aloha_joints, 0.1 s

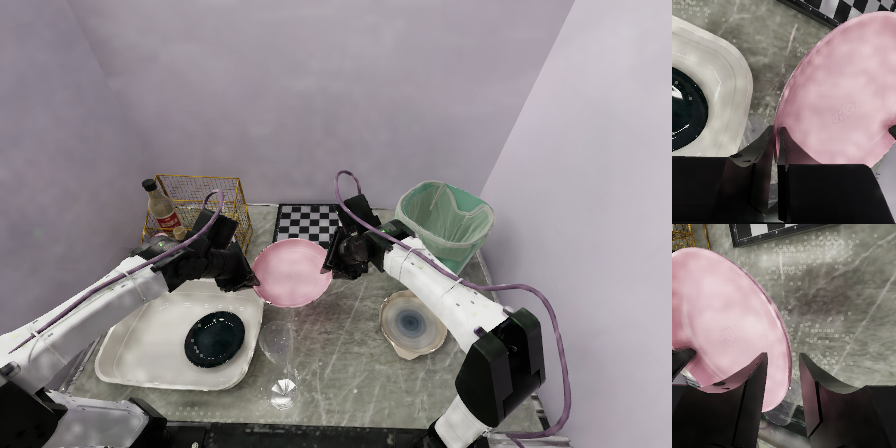R joints 32 94 87 -47 -3 44, 332 -54 204, 48 36 -80, -7 -90 -44, 30. L joints -28 79 72 -47 -5 -52, 300 132 195, 55 -20 -81, 31 -85 42, 5. Camera -99 -64 803, 70 0 -71, 3 -100 2
[-0.490, 1.387, 1.251, -0.827, -0.081, -0.909, 0.05, 0.558, 1.647, 1.521, -0.812, -0.057, 0.773, 0.35]

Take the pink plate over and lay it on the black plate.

[-0.487, 1.375, 1.255, -0.798, -0.062, -0.919, 0.00, 0.525, 1.631, 1.588, -0.934, -0.083, 0.737, 0.35]
